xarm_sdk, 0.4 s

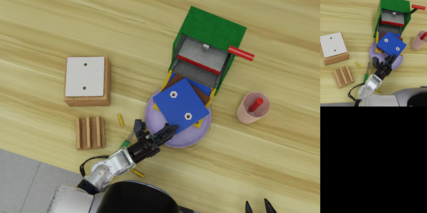R 126 -242 162, 82 40 -42, -44 90 0, 39. L 248 0 109, 77 -64 0, 0 1 -100, 31. Camera 73 -18 978, 25 8 -97, 31 -95 0
right.set_servo_cartesian([125.6, -242.1, 161.6, 180.0, 65.3, -154.1])
right.set_gripper_position(397)
left.set_servo_cartesian([248.4, 0.2, 108.5, -90.2, 0.5, -129.8])
left.set_gripper_position(314)

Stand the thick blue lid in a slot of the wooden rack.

right.set_servo_cartesian([125.5, -242.2, 161.4, 179.9, 65.4, -154.2])
right.set_gripper_position(407)
left.set_servo_cartesian([250.4, -1.8, 107.5, -90.1, 0.1, -129.9])
left.set_gripper_position(260)
